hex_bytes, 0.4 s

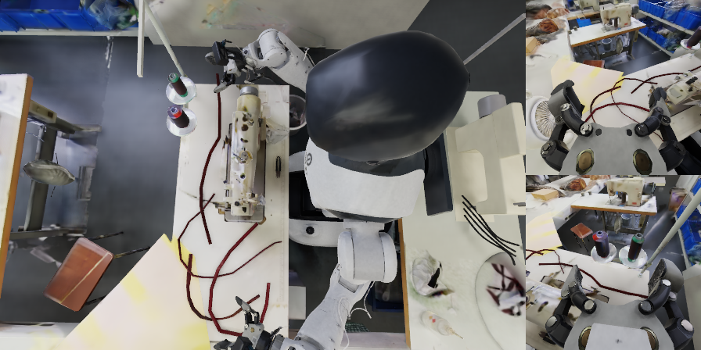R -193 842 515, -93 28 -26, -27 0 96, 120. L -110 806 -279, -89 25 38, 40 3 92, 120. Camera 1202, 0 98 18, 100 0 0

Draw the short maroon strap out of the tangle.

80080080080080080000071579983A85373379F31D
